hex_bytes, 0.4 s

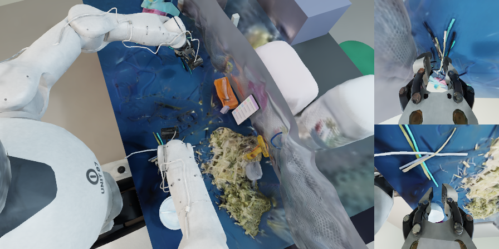R -42 841 160, -3 99 16, 99 1 13, 20. L 2 844 699, 27 92 28, -83 37 -41, 26. Camera 943, 0 94 35, 100 0 0

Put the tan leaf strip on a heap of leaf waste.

AC58FF930749716E37D42800800800800800800C7E
